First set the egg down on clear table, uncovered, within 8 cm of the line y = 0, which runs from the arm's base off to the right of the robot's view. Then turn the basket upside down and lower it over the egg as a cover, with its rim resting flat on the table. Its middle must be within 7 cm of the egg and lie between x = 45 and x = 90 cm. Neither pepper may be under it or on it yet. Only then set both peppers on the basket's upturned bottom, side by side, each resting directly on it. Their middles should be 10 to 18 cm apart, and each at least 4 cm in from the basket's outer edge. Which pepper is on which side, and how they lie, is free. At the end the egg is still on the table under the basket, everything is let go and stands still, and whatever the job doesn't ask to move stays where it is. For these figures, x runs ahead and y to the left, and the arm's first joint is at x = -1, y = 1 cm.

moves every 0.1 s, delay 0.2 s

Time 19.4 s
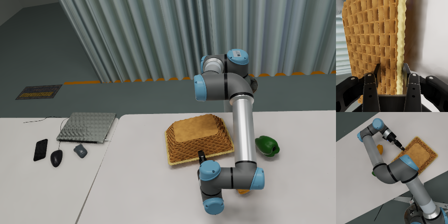C544 R492747422491534593497406534042

R501498492492500499500
R501497494496500500500
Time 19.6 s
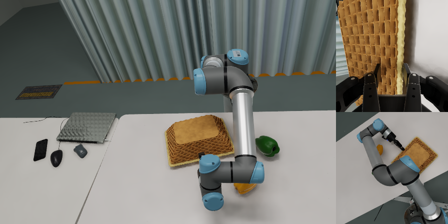C544 R492748420491543590496410543042

R501498497
R500498498
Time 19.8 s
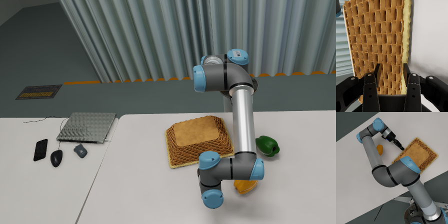C544 R492748419491547588496412547042

R500498499
R500498499
